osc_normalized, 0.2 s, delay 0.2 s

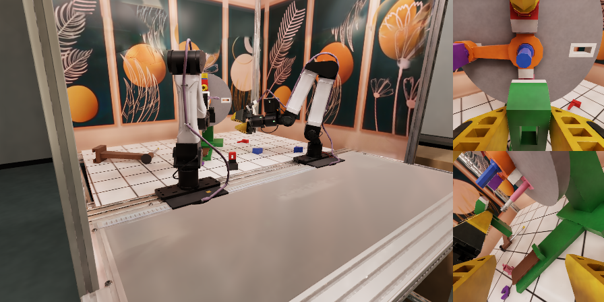R 277 -71 147, 77 63 -12, 42 -63 -65, 69. L 338 56 199, 83 -56 3, -56 -83 2, 34. Camera -667 608 328, 80 -54 -26, -55 -83 0

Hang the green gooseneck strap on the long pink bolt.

[0.000, 0.000, 0.000, 0.000, 0.000, 0.000, -0.51, -0.005, 0.004, -0.005, 0.000, 0.011, -0.008, 0.51]
